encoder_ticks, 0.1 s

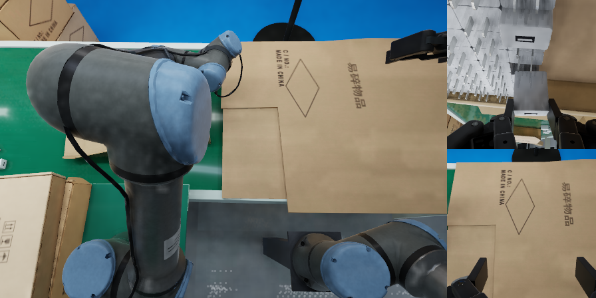R joints -72 -54 -112 -77 82 14, 374 -337 435, 48 0 -88, 2 -100 1, 87. L joints -103 -128 -97 -62 135 59, 580 207 34, -4 74 -67, -98 -14 -10, 35. Camera 80 -3 768, 33 1 -94, 1 -100 0
1228,1438,779,1173,2980,2208,87,877,593,946,1347,3586,2718,35

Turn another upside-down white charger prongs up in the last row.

1228,1438,779,1173,2980,2208,87,890,638,916,1370,3542,2760,0
